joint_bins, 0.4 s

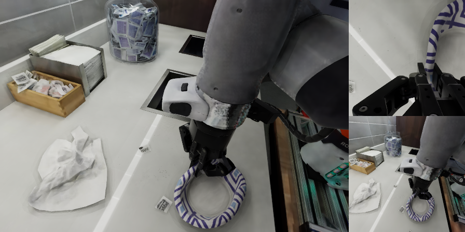R joints 20 -1 14 -147 -2 148 -20, 373 252 42, 2 -1 -100, -82 57 -2, 15. Camera 380 501 400, 17 -73 -67, -94 -32 10

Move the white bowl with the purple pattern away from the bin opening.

128 123 128 128 130 123 127 0
